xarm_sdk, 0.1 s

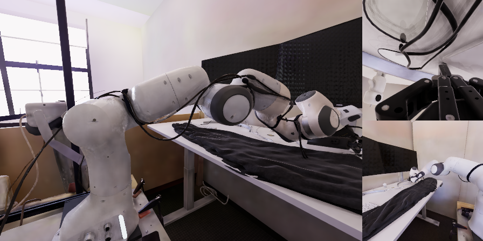R 896 -348 15, 65 -37 -66, 35 92 -17, 0. Camera -40 -444 242, 53 83 -17, 84 -54 0
arm.set_servo_cartesian([896.2, -347.5, 15.3, -165.6, 46.9, 169.7])
arm.set_gripper_position(1)

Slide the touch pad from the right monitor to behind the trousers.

arm.set_servo_cartesian([879.5, -330.8, 14.6, -169.4, 38.1, 168.7])
arm.set_gripper_position(0)
